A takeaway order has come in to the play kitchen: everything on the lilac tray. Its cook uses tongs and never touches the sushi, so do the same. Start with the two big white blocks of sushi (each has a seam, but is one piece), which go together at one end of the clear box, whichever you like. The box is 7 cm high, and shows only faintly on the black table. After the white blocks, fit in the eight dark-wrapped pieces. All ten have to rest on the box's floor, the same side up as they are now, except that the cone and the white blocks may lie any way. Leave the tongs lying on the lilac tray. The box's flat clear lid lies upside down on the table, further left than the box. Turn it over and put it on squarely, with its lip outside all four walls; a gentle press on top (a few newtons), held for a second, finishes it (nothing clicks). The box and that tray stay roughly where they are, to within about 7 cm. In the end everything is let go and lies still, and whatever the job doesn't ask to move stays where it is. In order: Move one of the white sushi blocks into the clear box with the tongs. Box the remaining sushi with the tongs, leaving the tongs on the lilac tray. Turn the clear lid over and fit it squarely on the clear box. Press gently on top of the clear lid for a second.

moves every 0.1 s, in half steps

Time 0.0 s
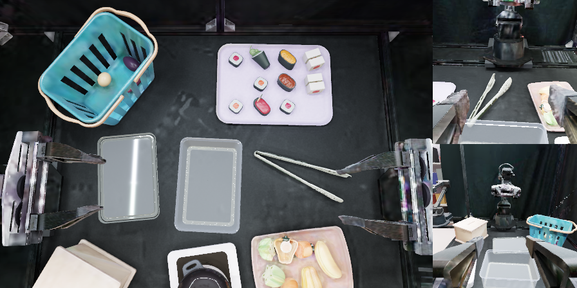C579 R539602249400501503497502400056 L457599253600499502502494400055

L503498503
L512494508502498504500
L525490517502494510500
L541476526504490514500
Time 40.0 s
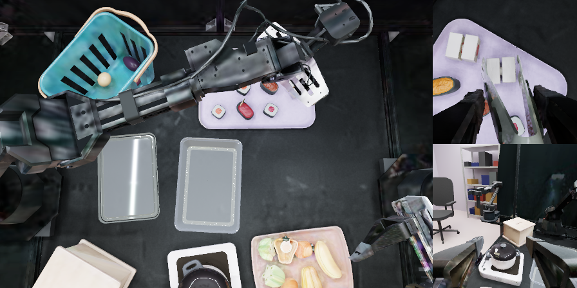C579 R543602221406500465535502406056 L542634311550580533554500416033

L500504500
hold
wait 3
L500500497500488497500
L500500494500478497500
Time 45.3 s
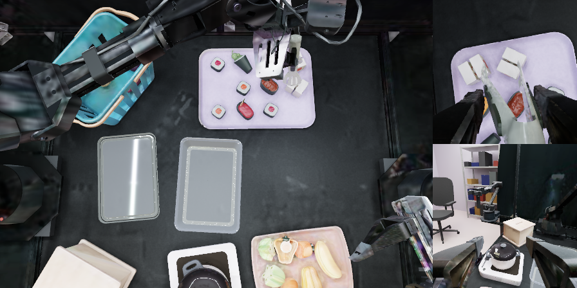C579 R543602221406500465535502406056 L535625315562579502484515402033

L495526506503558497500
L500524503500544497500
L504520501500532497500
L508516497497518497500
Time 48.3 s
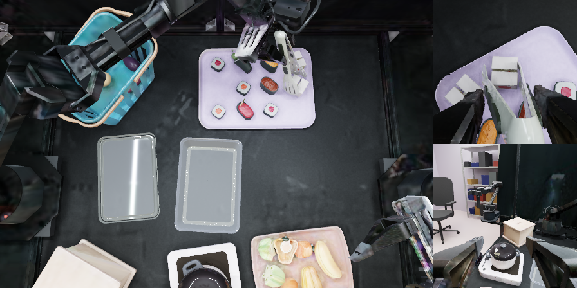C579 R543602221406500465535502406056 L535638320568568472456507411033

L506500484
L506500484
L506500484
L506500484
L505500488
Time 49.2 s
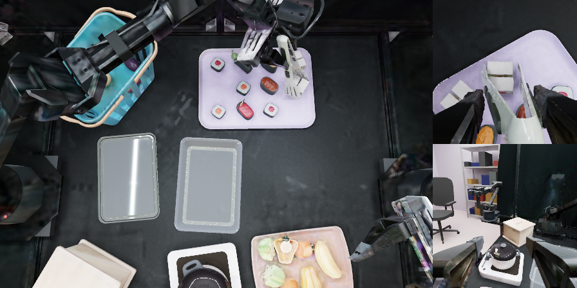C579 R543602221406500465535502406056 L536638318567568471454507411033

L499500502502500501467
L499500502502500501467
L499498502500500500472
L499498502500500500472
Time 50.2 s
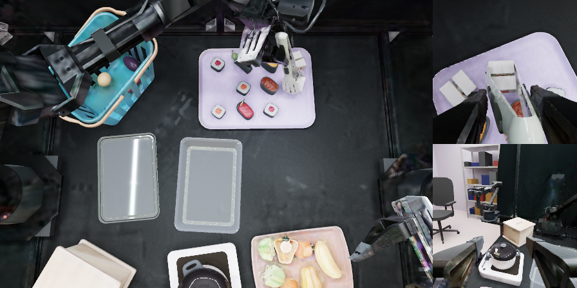C579 R543602221406500465535502406056 L534634318568569477466503406028

L435408419497472497490
L413424408497480497490
L405436409496482499490
L400454407496484499490
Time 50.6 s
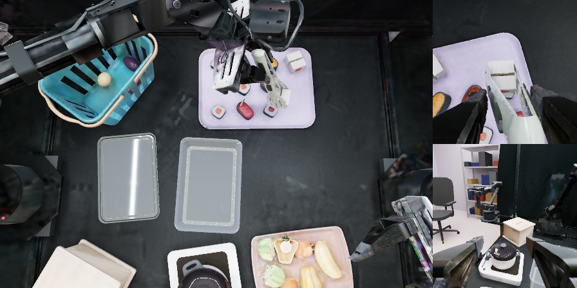C579 R543602221406500465535502406056 L519621302571569486481501402028

L396468403496484499490
L396482401497484497490
L395494398498484499490
L401506403499484502490
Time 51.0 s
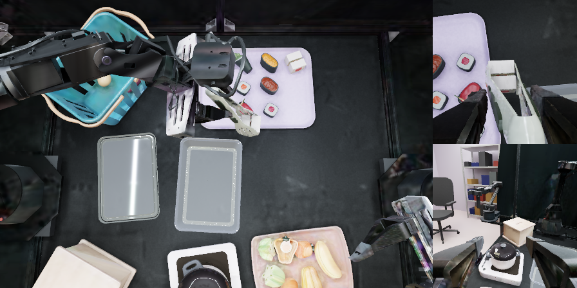C579 R543602221406500465535502406056 L501617284573568492490499400028

L406512410499484502490
L427512431500488500490
L447512451500492500490
L473512476
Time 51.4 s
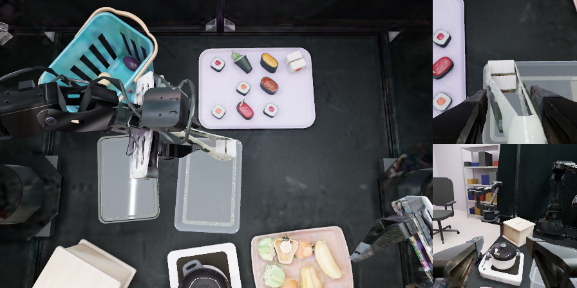C579 R543602221406500465535502406056 L489616272574567497497498400028

L489514491
L498514499
L500512503
L500512500
L502512501
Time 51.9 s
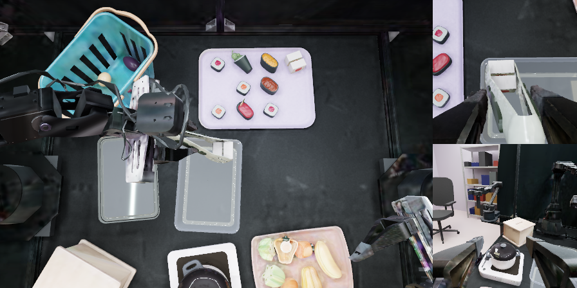C579 R543602221406500465535502406056 L488617272574567497497499400028

L503508500
L503510500
L502510501
L500508500
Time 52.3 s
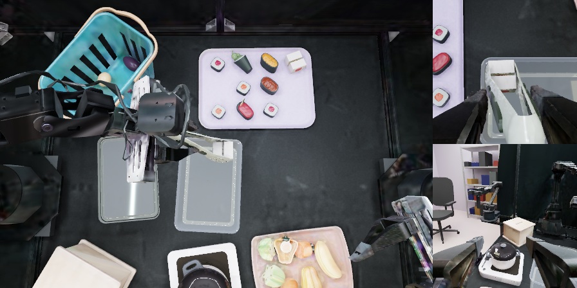C579 R543602221406500465535502406056 L488617272574567497498499400028

L500504500
hold
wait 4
L498518499
L495536496
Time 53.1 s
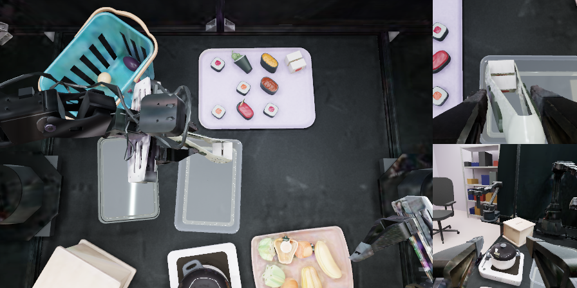C579 R543602221406500465535502406056 L488620272574568497498498400028

L497560497
L498574499
L500572500
L499562502
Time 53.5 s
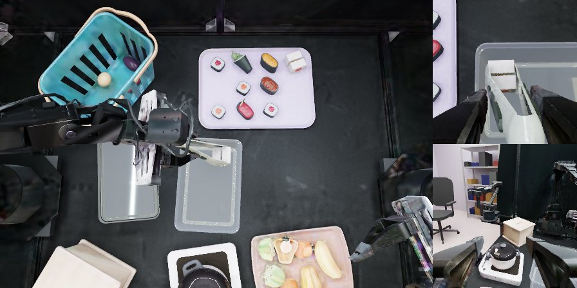C579 R543602221406500465535502406056 L488630271573568497497499400028

L500546503
L499534502
L499518502
L499508502
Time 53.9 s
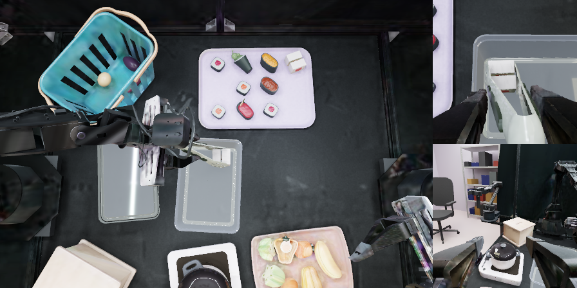C579 R543602221406500465535502406056 L488637271574568497498498400028

L499504502
hold
hold
hold
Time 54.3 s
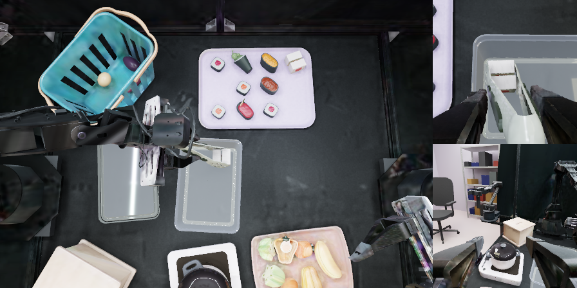C579 R543602221406500465535502406056 L488637271574568497498498400028

hold
hold
L499500502500500500514
L499500502500498500506
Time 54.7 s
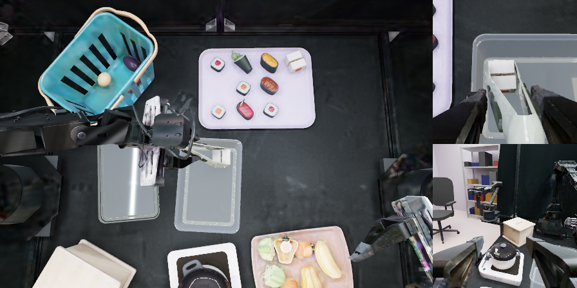C579 R543602221406500465535502406056 L488637271573568497497498400029

hold
hold
L500486500
L498472499
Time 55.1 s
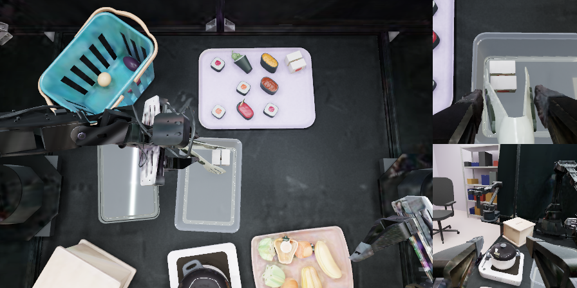C579 R543602221406500465535502406056 L487637272573569497499498400034

L501442498
L507414501
L515384508
L517372514
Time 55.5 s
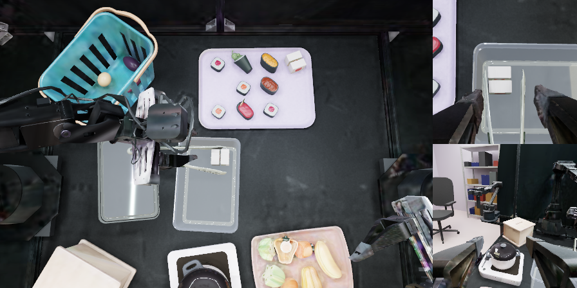C579 R543602221406500465535502406056 L488625271572569496498497400034

L546404551504492498500
L572444587504484501500
L590484610503480503500
L594498617503478503500
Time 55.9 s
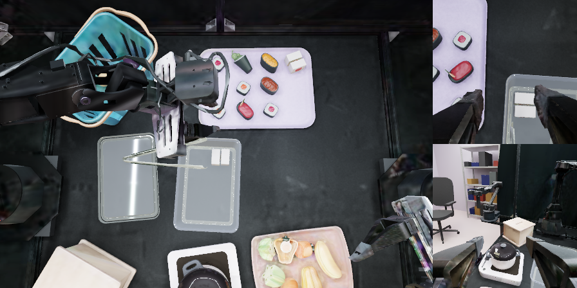C579 R543602221406500465535502406056 L499618284571571503506498400034

L591506614502478501500
L587510608502480501500
L584510605502482501500
L582512604502482501500
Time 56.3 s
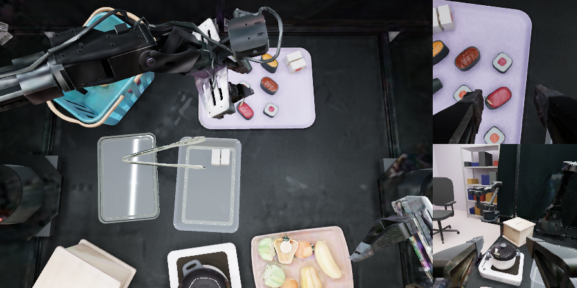C579 R543602221406500465535502406056 L514623301568573510518498402034

L581512605503480500500
L581510605503480500500
L579506601503482500500
L576504598503482500500
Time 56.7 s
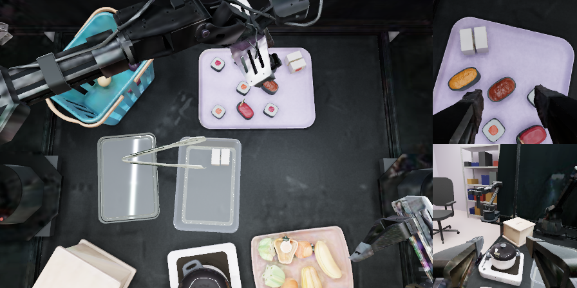C579 R543602221406500465535502406056 L527628315564575516527498404034

L556496581503484497500
L543488564503488497500
L523476541504494495500
L509470524504496495500
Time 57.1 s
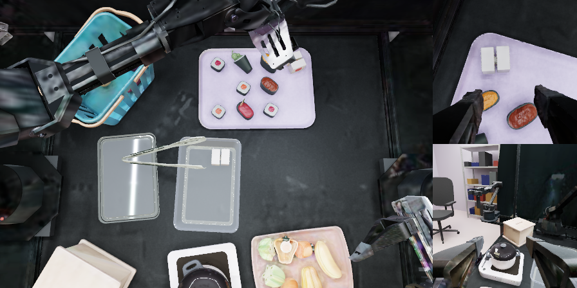C579 R543602221406500465535502406056 L535632325562576520533498406034

L501468514504498493500
L501468511504498493500
L501468511502496494500
L498470511504498495500
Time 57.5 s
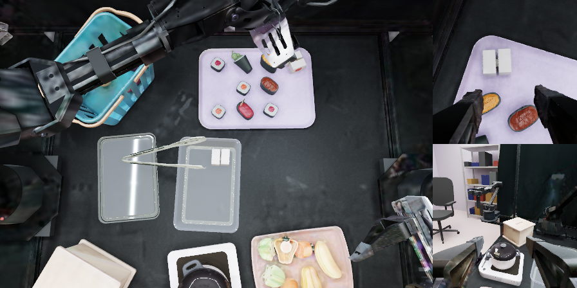C579 R543602221406500465535502406056 L535631326562576521534498406034

L498472511
L499476507
L502476504
L503478500
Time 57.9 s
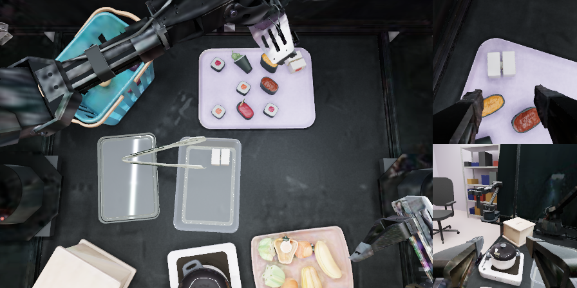C579 R543602221406500465535502406056 L535630327563575522534498406034

L501482498
L500490497
L500492497
hold
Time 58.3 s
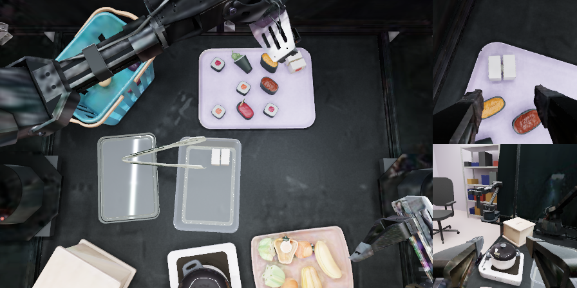C579 R543602221406500465535502406056 L535628328563574522534499406034

hold
hold
L484490491500498500520
L468484482500498500520
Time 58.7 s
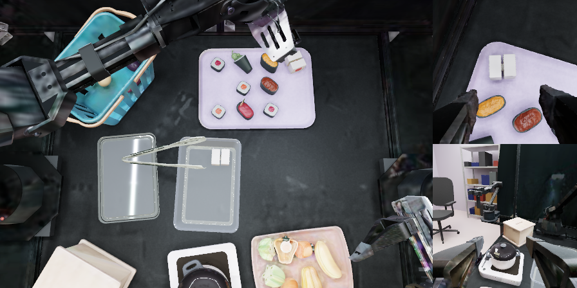C579 R543602221406500465535502406056 L534626327564574523534499406047

L435472467500496503512
L413468453
L389472432
L377482419499498504500
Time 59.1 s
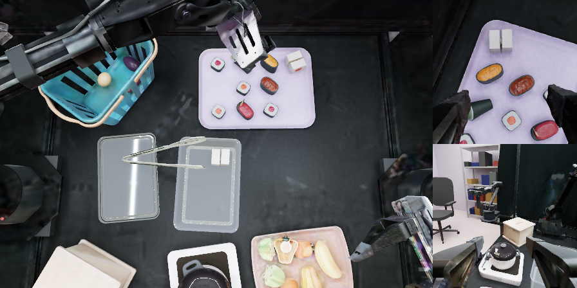C579 R543602221406500465535502406056 L521618321563573525536500407053

L373498405
L373510397498500506500
L372518394496500507500
L370522397496500507500
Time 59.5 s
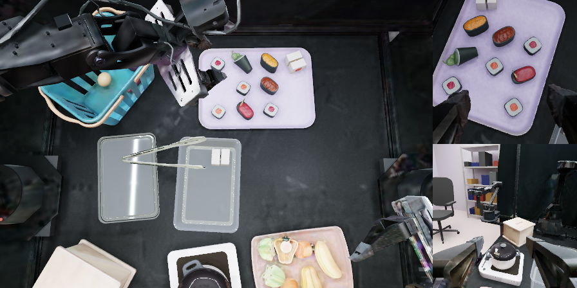C579 R543602221406500465535502406056 L498613305564573526537500407053

L371524398495500509500
L371526398496502510500
L371530401496502510500
L371530401496502510500
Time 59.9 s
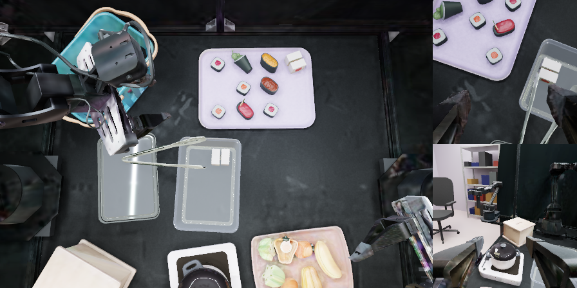C579 R543602221406500465535502406056 L475610287564572525537500407053

L383532409497502513500
L394534418498502514500
L421538439498502514500
L445538457498502514500
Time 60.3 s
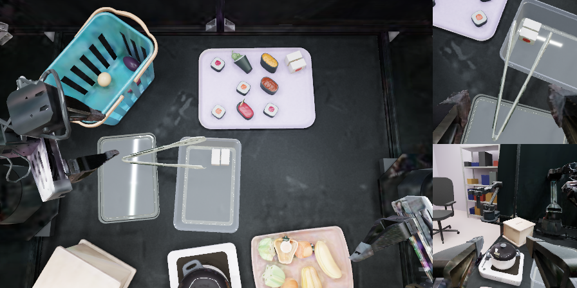C579 R543602221406500465535502406056 L455608272565572524537499407053

L473540479498500514500
L492542491498500514500
L503544497498500514500
L504542498498500514500
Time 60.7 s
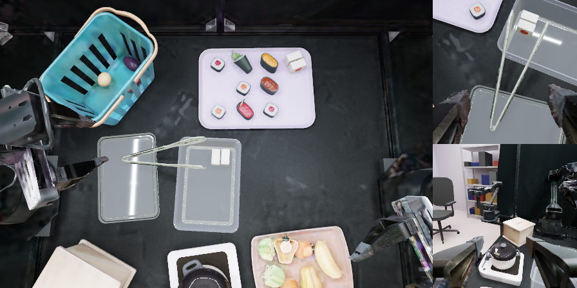C579 R543602221406500465535502406056 L452608270565572524536499407053

L504542498498500514500
L504542498498500514500
L504532498498500511500
L504520498499500507500
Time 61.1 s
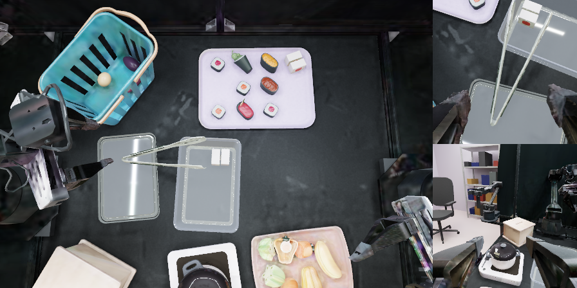C579 R543602221406500465535502406056 L453612270561576524537500407053

L501510498
L500504500
hold
hold
L506518500499504502500
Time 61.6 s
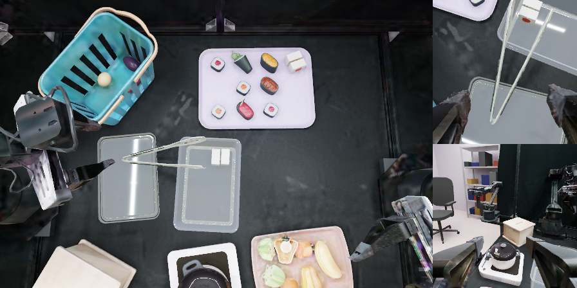C579 R543602221406500465535502406056 L453613270560576523536500407053

L511536502499510504500
L519562503498516509500
L522578508498518511500
L526588510498520511500
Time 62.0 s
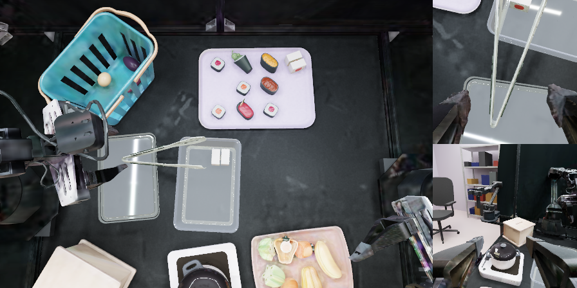C579 R543602221406500465535502406056 L456622269558580517527502404053

L527594508498522511500
L529594507495522512500
L529592507495522512500
L526592507495520512500
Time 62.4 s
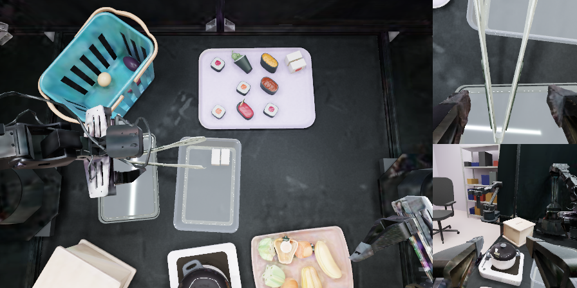C579 R543602221406500465535502406056 L461642270552585506508502400053

L526590507495520512500
L522572508496514507500
L517554507496510505500
L510526506
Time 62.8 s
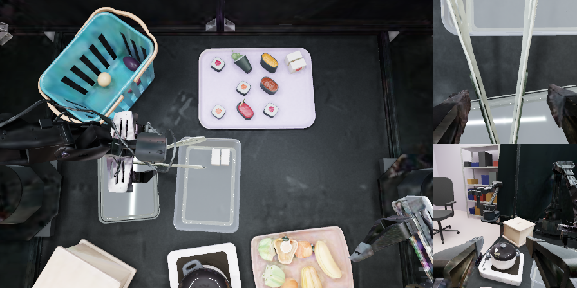C579 R543602221406500465535502406056 L464655270546589499497501400053

L505508507
L503496505
L502492507
L502492507
L502492507
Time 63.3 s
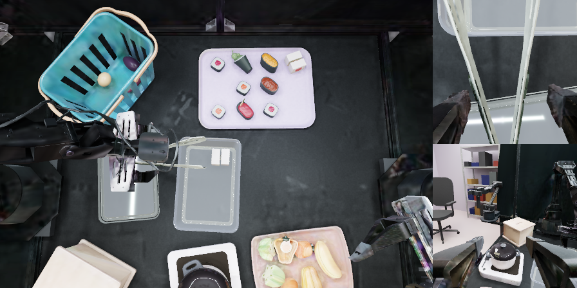C579 R543602221406500465535502406056 L465656270546589499497500400053

L503492505
L503494503
L503494503
L502494501
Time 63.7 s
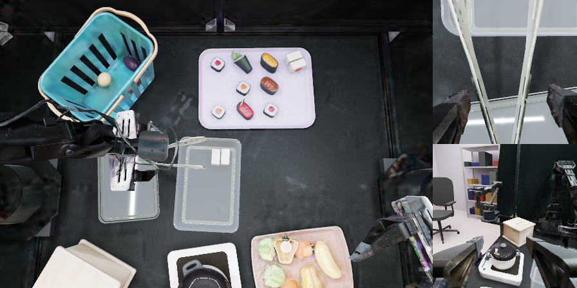C579 R543602221406500465535502406056 L465655271547588499498500400053

L502494501
L502496501
hold
hold
L503512503500498503500
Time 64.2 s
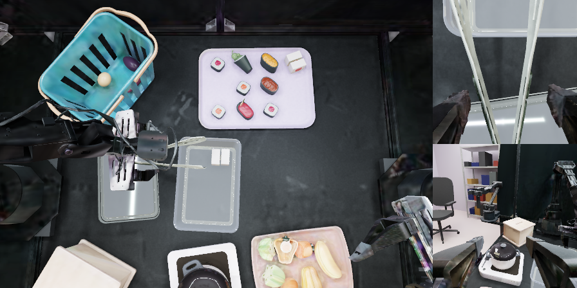C579 R543602221406500465535502406056 L465655271547588499498500400053

L503524505500498506500
L502536504499498507500
L503538503500498506500
L502536501
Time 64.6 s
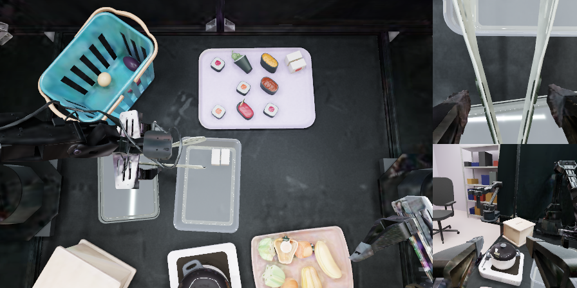C579 R543602221406500465535502406056 L465659272545589500499501400053

L500536500
L495528496
L492522493
L491516492
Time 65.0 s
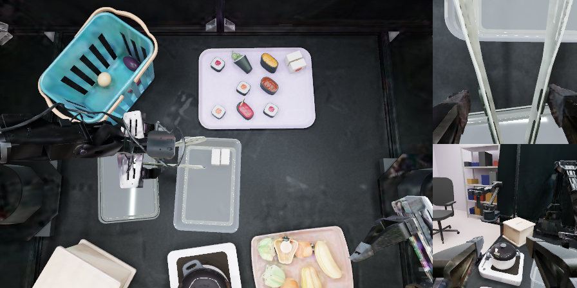C579 R543602221406500465535502406056 L466661273546589501499501400053

L491514492
L491514492
L490514494
L492512493
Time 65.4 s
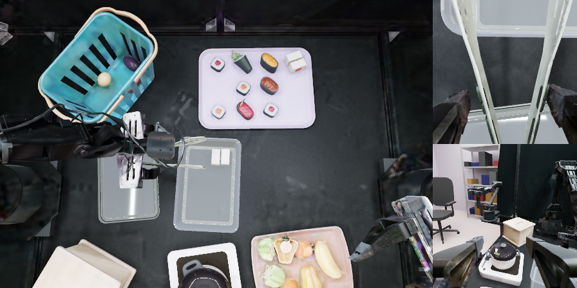C579 R543602221406500465535502406056 L465663272545589501500501400053

L494508495
L500504497
L500502497
hold
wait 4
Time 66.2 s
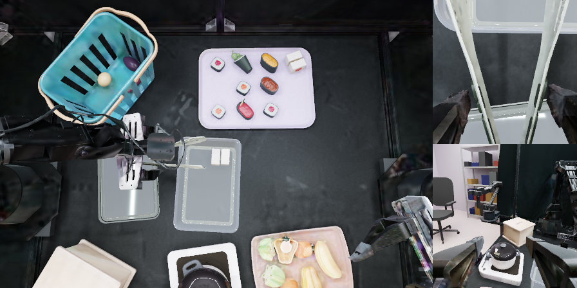C579 R543602221406500465535502406056 L465664272544590500499501400053

L500500500
L500500497
L500500497500500500460
L500500497500500500460
L500500500500500500460
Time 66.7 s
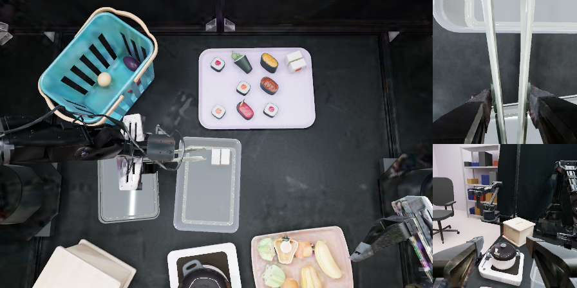C579 R543602221406500465535502406056 L465664271544590500499501400018

L500500500500500500477
L500500500500500500486
L500500500500500500486
L500500500500500500486
L500486500
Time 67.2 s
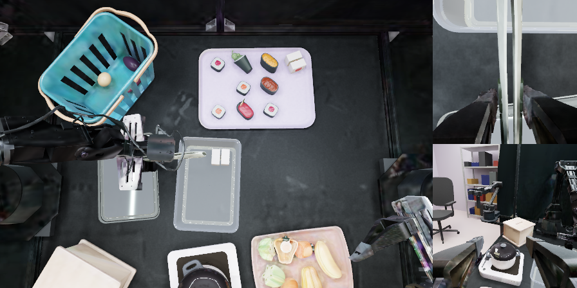C579 R543602221406500465535502406056 L465664271544590500499501400014

L500470500
L508444499
L523420504
L534400503502500494490
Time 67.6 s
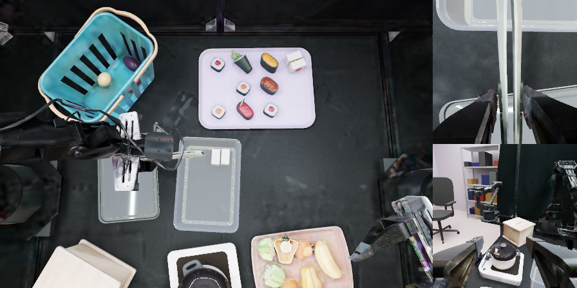C579 R543602221406500465535502406056 L465657271541591499499499400014

L536390505502500494490
L533400505502502494490
L527414505502502494490
L522442506502500494490
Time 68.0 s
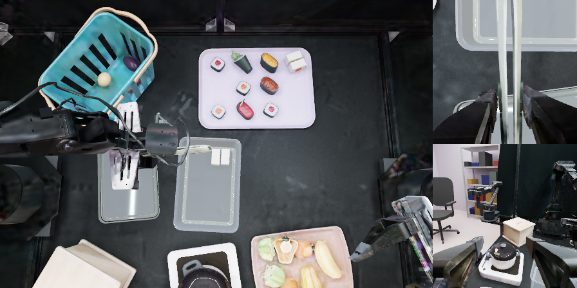C579 R543602221406500465535502406056 L468644271541591499499500400014

L516462503502500494490
L513476503502500494490
L513478503502500494490
L512478505501500493490
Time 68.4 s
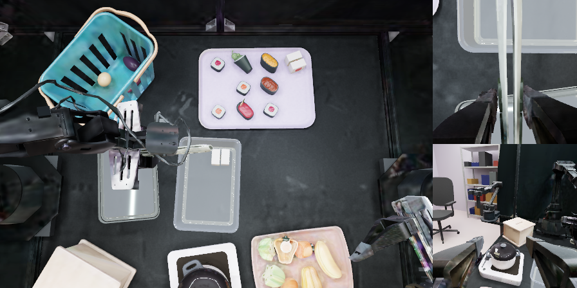C579 R543602221406500465535502406056 L468643271541591499499500400014

L513478503501500493490
L507482504
L505490504
L505494504
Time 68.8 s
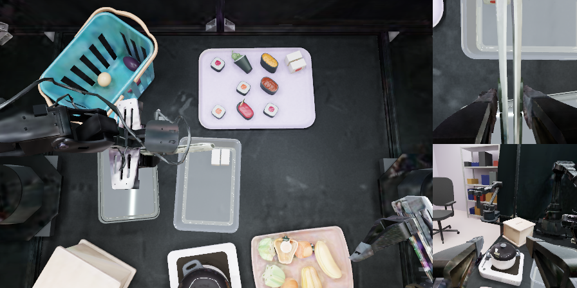C579 R543602221406500465535502406056 L470640271544590500499500400014

hold
hold
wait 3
L520500502500502500490
L540500500
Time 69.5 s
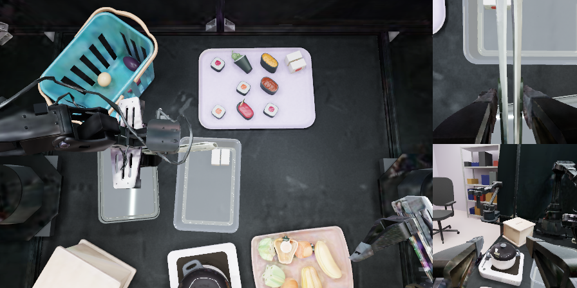C579 R543602221406500465535502406056 L472639271545589500499500400014

L576504495502508501490
L604506490500512503490
L626506483499514502490
L636506481499516502490
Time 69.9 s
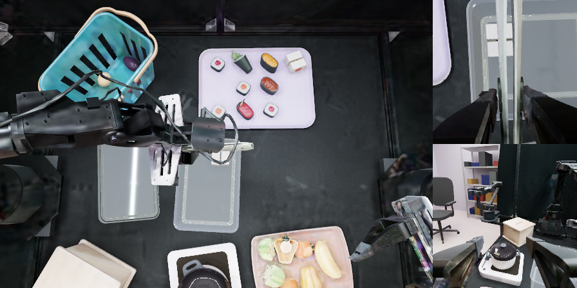C579 R543602221406500465535502406056 L490639272545589498493501400014

L640504479500516500490
L640504479500516500490
L640502479500516500490
L639502481500518500490
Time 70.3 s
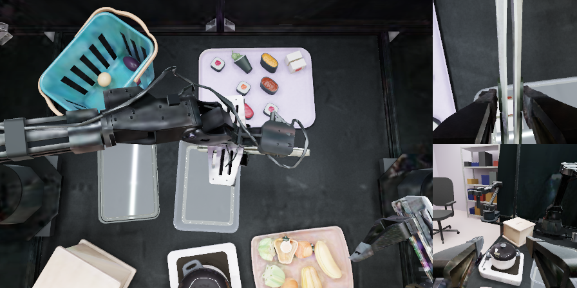C579 R543602221406500465535502406056 L512640270545589494486500401014

L640500479500518500490
L639498478500518500490
L619510476500516500490
L602522478502514501490
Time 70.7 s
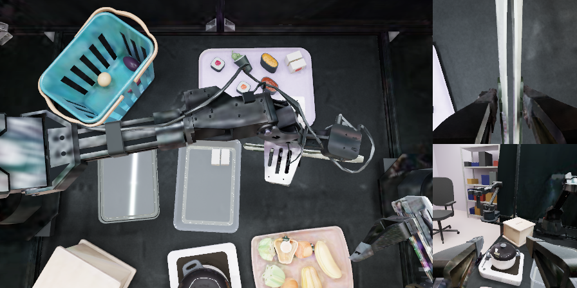C579 R543602221406500465535502406056 L538642269543590490477500403014

L562544480502508504490
L531564482503504508490
L513572485502502510490
L508572485502502510490
